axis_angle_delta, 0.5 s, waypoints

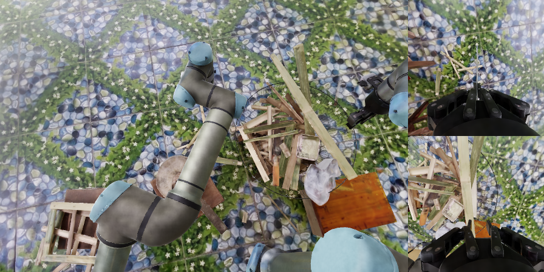R 497 -588 460, -18 -3 -98, 18 -98 0, 42. L 790 -112 302, 5 -8 -100, 97 -22 7, 5. Camera 365 -12 1180, 26 -6 -96, -20 -98 0

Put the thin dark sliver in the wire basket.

right position: 0.0 0.0 0.0; gripper: 4.1
left position: -12.7 -11.1 8.5; rotation: 0.31 0.29 0.90 11.3; gripper: 0.0
